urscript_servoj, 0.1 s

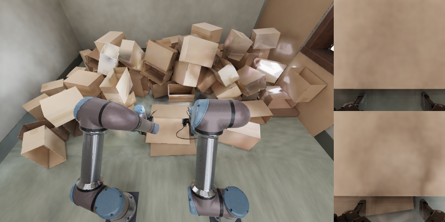R joints 86 -53 115 -157 -90 91, 572 -185 14, 9 -1 -100, 99 -7 9, 87. L joints 71 -51 111 -154 -89 -104, 596 223 11, 8 0 -100, -99 7 -8, 88. Camera -100 6 1046, 66 2 -75, -1 -100 -3
servoj([1.5001, -0.9255, 2.0049, -2.7423, -1.5641, 1.5835]) # right
rq_move(1) # right
servoj([1.2441, -0.8937, 1.9424, -2.6956, -1.5580, -1.8154]) # left
rq_move(0) # left

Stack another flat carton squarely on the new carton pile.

servoj([1.5001, -0.9126, 2.0072, -2.7527, -1.5625, 1.5835]) # right
servoj([1.2431, -0.8835, 1.9398, -2.7049, -1.5572, -1.8163]) # left
